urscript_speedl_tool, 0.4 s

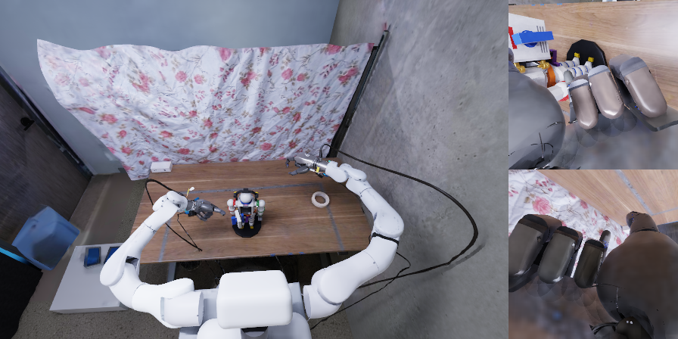R 197 920 783, -53 85 8, 23 23 -95, 30, tips -46 -135 236, -45 -175 240, -20 -140 138, -1 -142 133, 16 -149 128. L -160 1027 561, 78 40 -49, -20 89 41, 69, tips -94 124 213, -95 207 218, -43 152 124, -25 150 119, -8 162 111. Camera 1284, 1 76 65, 100 -1 0

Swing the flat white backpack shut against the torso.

speedl(in_tool([0.000, 0.000, 0.000, 0.00, 0.00, 0.00]), a=5) # right
rq_move(166) # right
set_thumb([0.000, 0.000, 0.000]) # right
set_index([0.000, 0.000, 0.000]) # right
set_middle([0.000, 0.000, 0.000]) # right
set_ring([0.000, 0.000, 0.000]) # right
set_little([0.000, 0.000, 0.000]) # right
speedl(in_tool([-0.016, 0.037, 0.001, 0.62, 0.17, -0.33]), a=5) # left
rq_move(62) # left
set_thumb([0.000, 0.000, 0.000]) # left
set_index([0.000, 0.000, 0.000]) # left
set_middle([0.000, 0.000, 0.000]) # left
set_ring([0.000, 0.000, 0.000]) # left
set_little([0.000, 0.000, 0.000]) # left
